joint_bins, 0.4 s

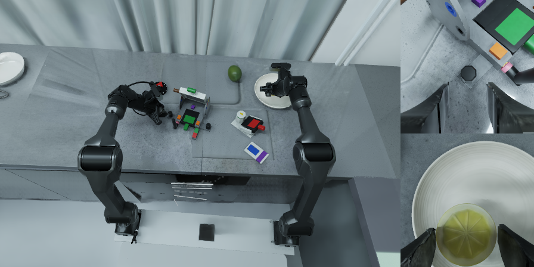R joints 6 118 -107 0 50 -1, 537 -253 77, 55 4 -84, 10 -100 2, 56. L joints 4 101 -78 -39 59 81, 406 206 66, 30 -49 -82, -87 -50 -2, 31. Camera -115 28 873, 47 2 -88, 6 -100 1

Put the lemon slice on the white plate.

122 129 145 128 109 126 119 128 128 128 128 128 128 82
